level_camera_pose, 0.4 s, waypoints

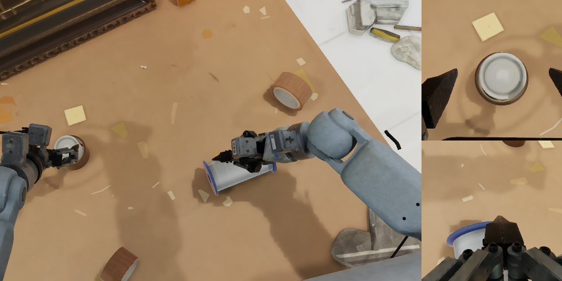R 11 1056 299, -76 65 2, -12 -17 98, 0. L -361 1073 343, 8 82 57, 99 0 -14, 90. Camera 1190, 0 95 31, 100 0 0
R503764325424565502488483598000 L410768336508582557599500486090

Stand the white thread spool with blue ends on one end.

R505764324433574506486480597041 L410768336508582557599501486090
